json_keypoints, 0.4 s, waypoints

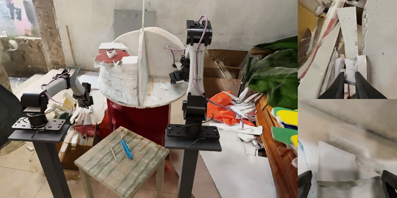R 500 -283 592, 57 23 -79, 43 -90 4, 88. L 612 370 324, 64 29 -71, 40 -92 -1, 13. Camera -647 -187 1158, 85 6 -52, 7 -100 0
{"right": {"points": [432.5, -311.2, 687.5, 477.2, -234.5, 590.2, 523.5, -332.4, 594.7]}, "left": {"points": [535.2, 335.2, 409.6, 618.6, 354.6, 323.9, 605.3, 385.1, 324.2]}}

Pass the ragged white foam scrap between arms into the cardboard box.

{"right": {"points": [434.7, -310.4, 679.1, 481.6, -232.8, 583.2, 529.2, -331.3, 589.4]}, "left": {"points": [534.8, 337.0, 409.4, 616.6, 361.3, 324.6, 608.9, 379.7, 324.7]}}
